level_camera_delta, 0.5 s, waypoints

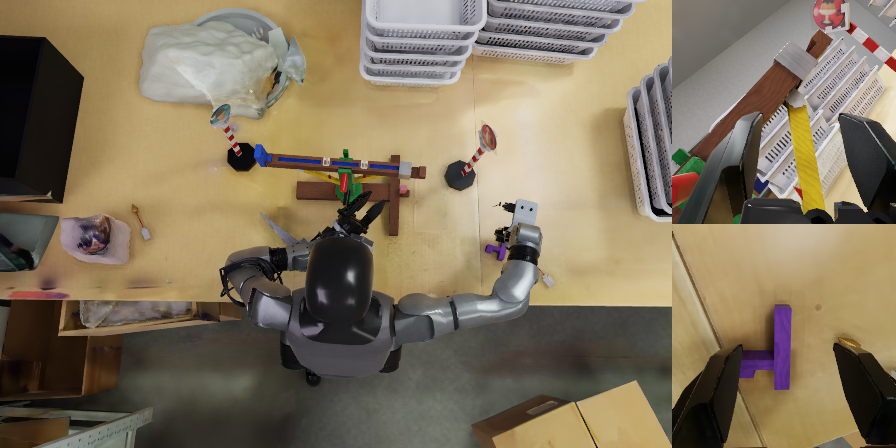R 432 1269 246, 17 96 22, 94 -10 -31, 56. L 88 1145 309, 68 -38 62, 62 76 -21, 46. Camera 1340, 0 98 22, 100 0 0

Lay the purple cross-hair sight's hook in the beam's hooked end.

R501531503500500500482 L500500500500500500501
